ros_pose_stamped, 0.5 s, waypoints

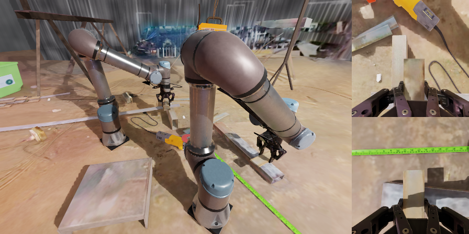R 382 -466 84, 0 0 -100, 41 91 0, 51. L 413 267 144, 0 0 -100, -79 62 0, 50. Camera -363 -475 670, 66 55 -51, 64 -77 0
right_pose: {position: {x: 0.3819, y: -0.4664, z: 0.0840}, orientation: {x: 0.210, y: 0.978, z: -0.001, w: 0.002}}
right_gripper: {position: 0.0512}
left_pose: {position: {x: 0.4126, y: 0.2671, z: 0.1440}, orientation: {x: 0.437, y: -0.900, z: -0.002, w: 0.000}}
left_gripper: {position: 0.0502}

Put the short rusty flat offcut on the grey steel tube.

right_pose: {position: {x: 0.3754, y: -0.4789, z: 0.0570}, orientation: {x: 0.210, y: 0.978, z: -0.001, w: 0.001}}
right_gripper: {position: 0.0713}
left_pose: {position: {x: 0.4501, y: 0.0673, z: 0.1446}, orientation: {x: 0.437, y: -0.900, z: 0.000, w: 0.001}}
left_gripper: {position: 0.0098}
